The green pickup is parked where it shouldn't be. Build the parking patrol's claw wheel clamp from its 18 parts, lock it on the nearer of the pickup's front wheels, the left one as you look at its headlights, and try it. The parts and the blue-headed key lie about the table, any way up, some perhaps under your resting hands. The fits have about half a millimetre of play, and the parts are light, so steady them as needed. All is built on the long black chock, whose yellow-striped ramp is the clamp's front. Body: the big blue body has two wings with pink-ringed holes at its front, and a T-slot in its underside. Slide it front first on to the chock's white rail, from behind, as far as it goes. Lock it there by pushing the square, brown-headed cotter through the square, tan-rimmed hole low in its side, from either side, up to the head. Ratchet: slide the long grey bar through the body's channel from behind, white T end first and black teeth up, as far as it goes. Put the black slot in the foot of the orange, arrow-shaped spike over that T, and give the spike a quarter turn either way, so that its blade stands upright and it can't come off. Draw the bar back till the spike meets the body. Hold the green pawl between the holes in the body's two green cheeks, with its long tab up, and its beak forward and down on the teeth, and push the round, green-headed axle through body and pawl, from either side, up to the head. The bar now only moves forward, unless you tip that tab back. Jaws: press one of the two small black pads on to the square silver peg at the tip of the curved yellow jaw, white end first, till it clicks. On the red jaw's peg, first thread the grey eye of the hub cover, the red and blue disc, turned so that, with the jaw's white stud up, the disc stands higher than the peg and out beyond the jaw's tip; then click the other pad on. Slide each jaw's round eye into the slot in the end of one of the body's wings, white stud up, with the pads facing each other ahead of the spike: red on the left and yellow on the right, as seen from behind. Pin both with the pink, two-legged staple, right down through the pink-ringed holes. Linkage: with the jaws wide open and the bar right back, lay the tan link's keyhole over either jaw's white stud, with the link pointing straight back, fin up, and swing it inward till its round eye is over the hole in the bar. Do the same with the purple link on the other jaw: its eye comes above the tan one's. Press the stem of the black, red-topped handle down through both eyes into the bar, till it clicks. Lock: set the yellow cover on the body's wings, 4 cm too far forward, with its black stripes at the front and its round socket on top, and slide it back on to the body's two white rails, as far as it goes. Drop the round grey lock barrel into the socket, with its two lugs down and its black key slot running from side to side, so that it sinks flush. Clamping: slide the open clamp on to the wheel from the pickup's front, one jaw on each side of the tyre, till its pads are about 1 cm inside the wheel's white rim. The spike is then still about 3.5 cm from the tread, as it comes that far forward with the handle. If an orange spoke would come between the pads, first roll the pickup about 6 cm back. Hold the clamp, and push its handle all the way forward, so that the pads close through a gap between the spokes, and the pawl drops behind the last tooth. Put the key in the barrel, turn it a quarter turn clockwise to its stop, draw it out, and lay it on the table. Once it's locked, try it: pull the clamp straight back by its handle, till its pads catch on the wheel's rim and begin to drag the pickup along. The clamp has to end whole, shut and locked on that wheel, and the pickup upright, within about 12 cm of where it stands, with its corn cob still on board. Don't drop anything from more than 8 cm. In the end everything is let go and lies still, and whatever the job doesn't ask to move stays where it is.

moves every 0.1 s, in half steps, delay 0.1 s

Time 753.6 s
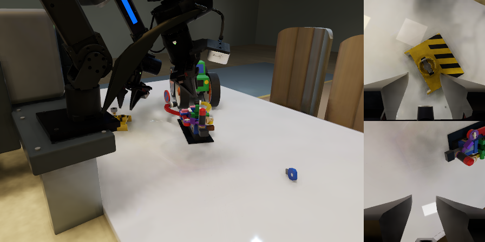C522 R508545408530592526510470595031 L448582483479587456412502547048

R512492504502500494500 L487504497
R512492504502500494500 L488504498
R512490504503500493500 L488504498
R512490504503500493500 L488504498
R513490506503500493500 L488502498
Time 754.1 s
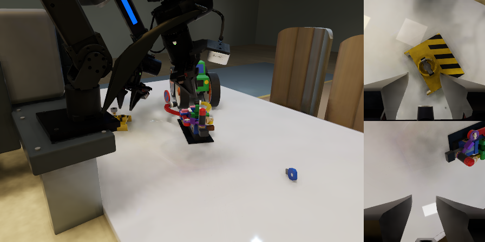C522 R508546408530592526510470595031 L447583483479587456412502547048

R511490506503500493500 L488502498
R511490506503500493500 L488502498
R512490504503500493500 L488502498
R512492504502500494500 L488502498
R511492506502500494500 L488502498
R511492506502500494500 L491502498
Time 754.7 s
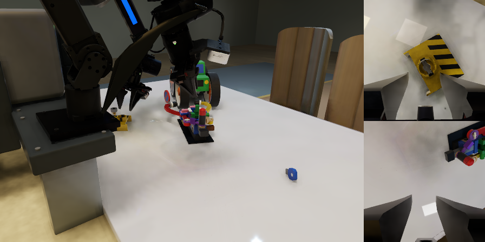C522 R508546408530592526510470595031 L447583483478587455412502547048

R512490504503500493500 L493502499
R512490504503500493500 L493502499
R512490504503500493500 L493500499
R512490504502500494500 L493500499
R511490506502500494500 L494500501
R509492505502500494500 L494500501
R510494503502500494500 L493500499
R510494503 L494500501
R509494505 L494500501
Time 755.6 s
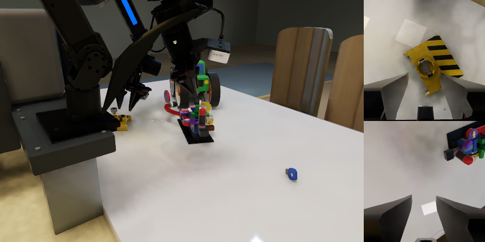C522 R508545408531591526509469595031 L447583482478587455412502547048

R507494503 L494500501
R509494502 L494500501
R509494502 L494500501
R507494503 L496500499
R507494503
R507494503
R507494503
R507494503
R507496501
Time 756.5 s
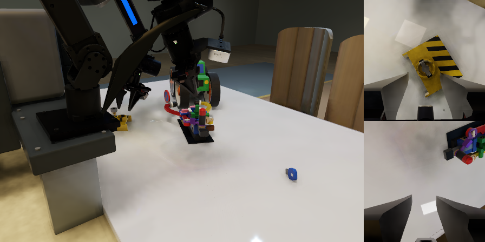C522 R509545409531591527509469595031 L446583482477586455412501547048

R504498501
hold
hold
hold
L497514497
L495522493
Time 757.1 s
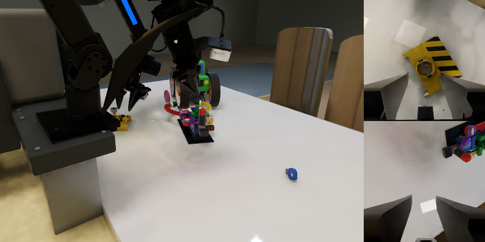C522 R509544409533591527509468594031 L446583482477586455412501547048

L498526493
L503520497
L503516497
L501514496
L502516494
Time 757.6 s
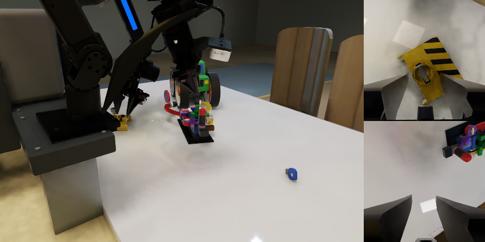C522 R509544409533591527509469595031 L444588481476586455412500547048

L502516494
L504512495
L504506498
L506502499
L504502501500498500474
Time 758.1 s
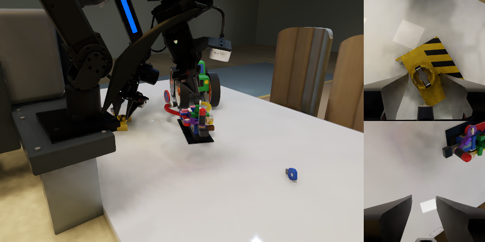C522 R509545409533591527509469595031 L444590480476586456412500547048

L504500501500498500474
L503500500498500499485
L503500500500500497489
L503500500501500498489
L503500500501500498489
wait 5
L504500501
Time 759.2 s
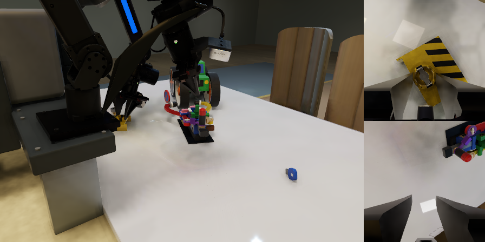C522 R509545409533591527509469595031 L444590480476586456412500547033

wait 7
L507474498500496500490
L509448495
L529460480502482501490
L543486463499468504490
L536500468497472503490
L540500470497472503490
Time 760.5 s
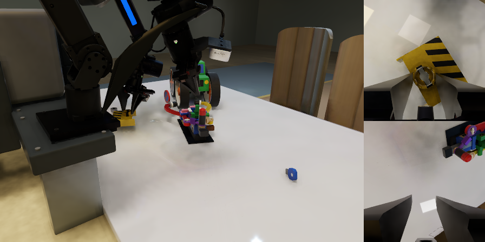C522 R509545409533591527509469595031 L452584476483588456407501537033

L538502469496470505490
L540502466495472503490
L522502476496480505490
L514508483496484505490
L514512483496486505490
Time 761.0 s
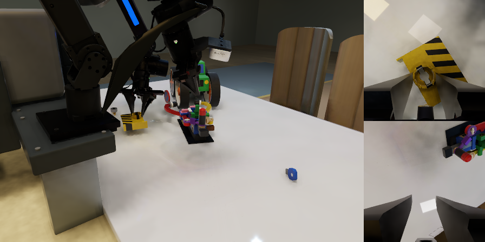C522 R509545409533591527509469595031 L461585471492588453402501519033

L515514481495488503490
L513510484495490503490
L507508488497492503490
L501510493497494503490
L497516495
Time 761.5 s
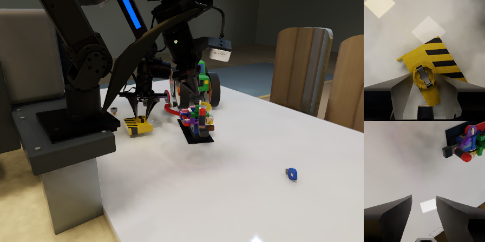C522 R509545409533591527509469595031 L464587468495587451401501512033

L494518495
L495516496
L497510497
L495504496
L493502497
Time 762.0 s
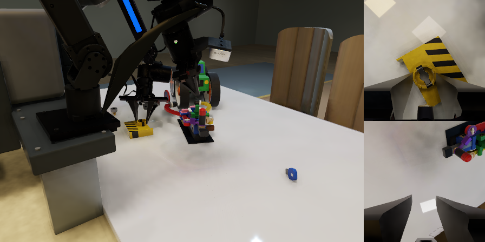C522 R509545409533591527509469595031 L465590468495587451401501511033

L493502497
L493502497
L493502497
L493502497
L494500498
L496500499
L496500499
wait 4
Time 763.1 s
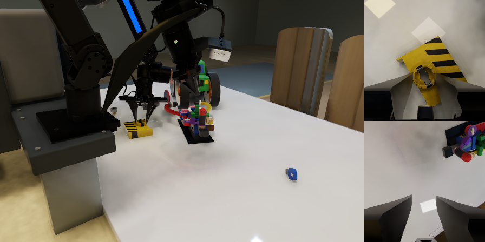C522 R509545409533591527509469595031 L464590467494587450401500511033

L498500499500500500517
L500500500500500500517
L500500500500500500512
hold
hold
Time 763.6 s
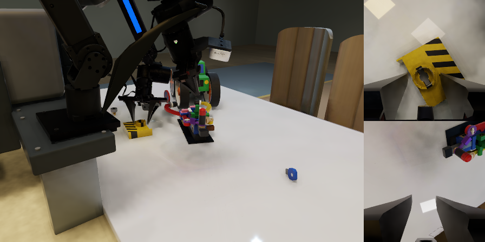C522 R509545409533591527509469595031 L464590467494586450401500511049

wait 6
R501498511494486501500 L503478513
R502494523490470502500 L504456521
R503494525489464501500 L503442538506498492500
R498496522490466502500 L497442549510498488500
R495498519492470504500 L495450550512498489500
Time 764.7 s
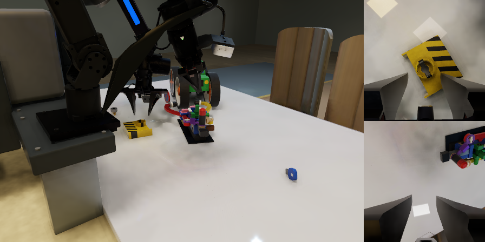C522 R510544412528592527494474596031 L464582472497587451400502509049

R496498520493472502500 L491452552513496487500
R498498522493470502500 L484452554514496486500
R498498522495470503500 L483452559517496485500
R495498522495470503500 L483454559518496484500
R494498523495470503500 L479454558519496482500
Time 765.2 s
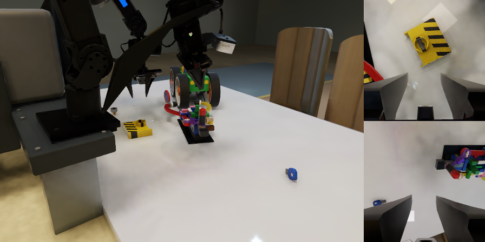C522 R511543417521594527473479594031 L461570484508592461401511505049

R495498522495470503500 L478456556521496484500
R495500522495470503505 L473458555523494485500
R494500523493470505505 L469458555523494485500
R494500523496470505500 L466458555521494486500
R494502521496470505500 L464460554524494486500
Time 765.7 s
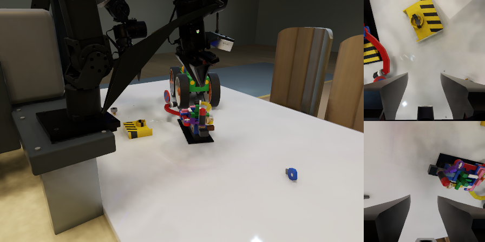C522 R511543422514596526453484587035 L453560497520595476402521501049

R492502522496468505500 L459462551526494487500
R492502522496470505500 L458462549527494489500
R491502524496468505500 L454466548529492490500
R491504524498468506500 L449468547529492490500
R491504524498470506500 L455472543526492490500
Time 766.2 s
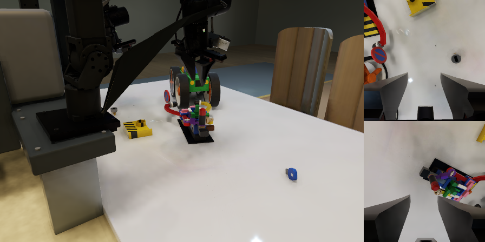C522 R510544426506597524434486574035 L441551507528596495404528498049

R491504524498468506500 L453472539528492491500
R489504527498466506500 L447472540532490492500
R490504522499470504500 L454478535528492494500
R488504524499468507500 L459482531527494496500
R487506528499462507500 L460484530527492496500
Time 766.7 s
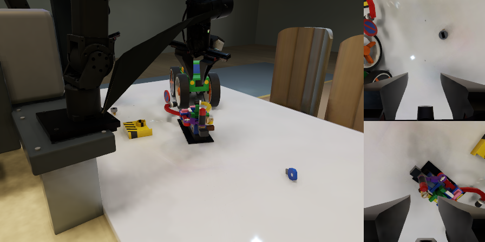C522 R510545432499597523419486557035 L427546514532593516406533495049

R484510533498456509505 L476486524520496498500
R482510532498454509505 L495490516513500497500
R482510532501456508500 L505492509505502497500
R480512531502456510500 L505492509505502497500
R479514532501456511500 L508492509505502497500
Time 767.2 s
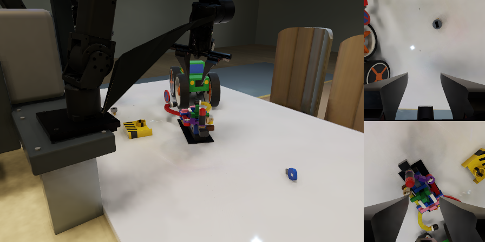C522 R509547439490598519405484528040 L422545516532592524406534495049

R478514531501454511500 L508492509505502497500
R475514531501454511500 L508492509505502497500
R475514531503456513500 L508490509505502497500
R473516530503456513505 L508490509505502497500
R473516527504456514505 L508490509505502497500
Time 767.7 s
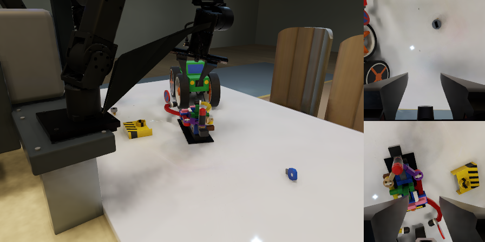C522 R507550447480597514402480494041 L422546516531592524406533495049

R471516526504456514500 L508490509505502497500
R469518526504456514500 L508490509505502497500
R467520525506456515500 L507492508505500497500
R467520525506458515500 L506496505
R467520525506458515500 L503498503
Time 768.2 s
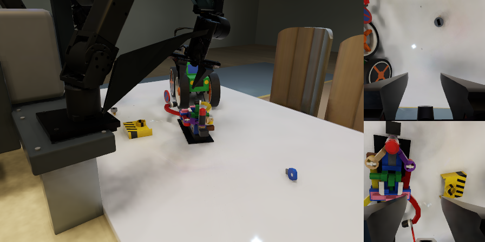C522 R503555454470595509411476461044 L423544517533591525406535496049

R463520524506458518500
R462522521506458518500
R462522518506458518500
R459522519508458519500
R458522517506458521500
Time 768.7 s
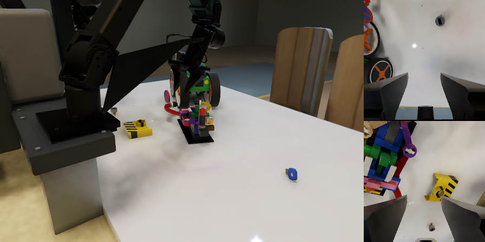C522 R498560460462593502431473433044 L423544517533591526406535496049

R459524516506458521500
R457524514508458522500
R454524512508460522500
R454524509508460522500
R452524508508460522505
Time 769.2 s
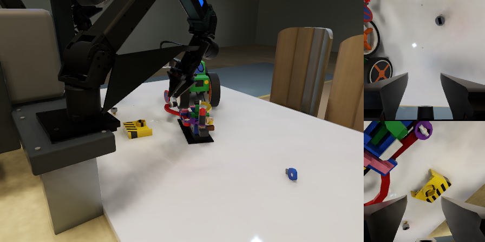C522 R492566466454589495459474413044 L423544517533591526406535496049

R452526508508462525500
R452526505508462525500
R451526504508462525500
R450524501508462525500
R449524500508462525500
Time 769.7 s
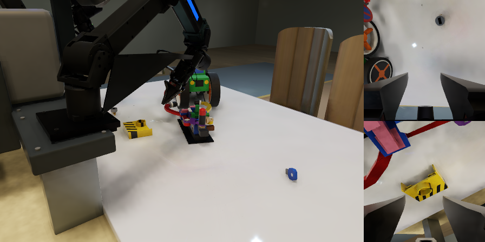C522 R484573470447584487491480402049 L423544517533591526406535496049

R448526497508464525500
R447526496509464528500
R461514491504478521500
R466510488502480520500
R466512491502480520500
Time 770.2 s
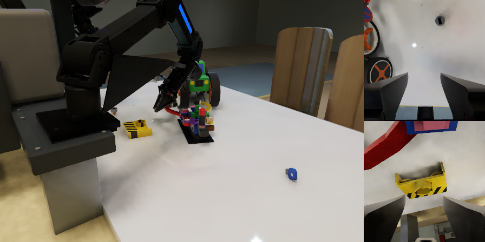C522 R477579471442579480519489402049 L423544517533591526406535496049

R460516489502480520500
R467508486499488517500
R473502489499492514500
R476504488497492516500
R474506487497490516500
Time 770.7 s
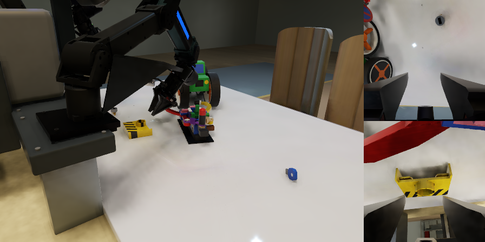C522 R473582472440577477532496405049 L423544517533591526406535496049

R471506485497490516500
R473504486497490516500
R473504489497492513500
R479500485496496512500
R483498486494500511500
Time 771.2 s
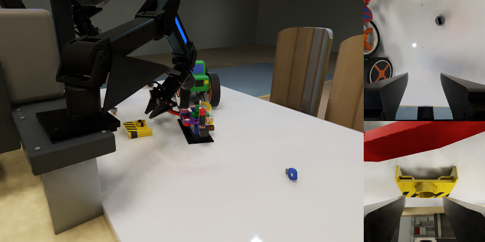C522 R470585471439574474540501409049 L423544517533591526406535496049

R487498487492502509500
R487496487491504508500
R487496487491502508500
R487496487492502509500
R487496484492502509500
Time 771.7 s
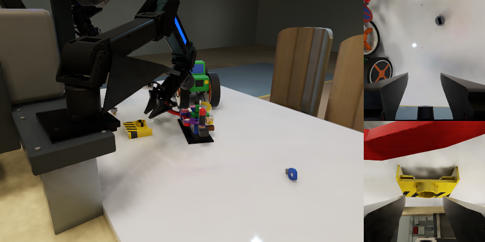C522 R470585472438574474541502409049 L423544517533591526406535496049

R487496484491504508500
R487496487491504508500
R489496488494502508500
R489496488494502508500
R487496487494502508500
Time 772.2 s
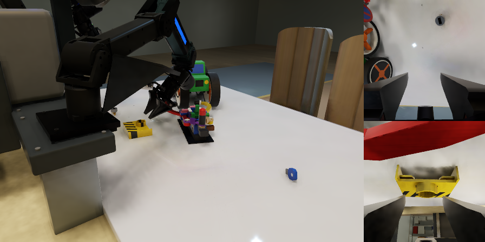C522 R470585471438574473541502409049 L423544517533591526406535496049

R487496487492504507500
R489496488494504508500
R491492492494502508500
R491492492494502508500
R489494488494504508500
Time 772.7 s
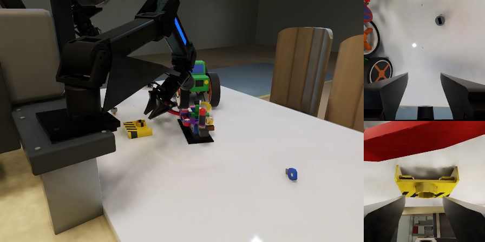C522 R470585472438574474541502409049 L423544517533591526406535496049

R487496484491504508500
R489496488494502508500
R489494491494502508500
R488494490494502508500
R489494488492504507500
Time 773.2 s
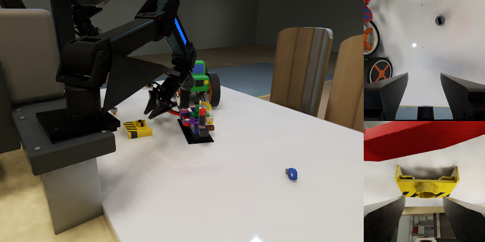C522 R470585471438574474541502409049 L423544517533591526406535496049

R487496487491504508500
R489494488494502508500
R489494488494502508500
R487496487494502508500
R487494487494502508500
R489494488494504508500
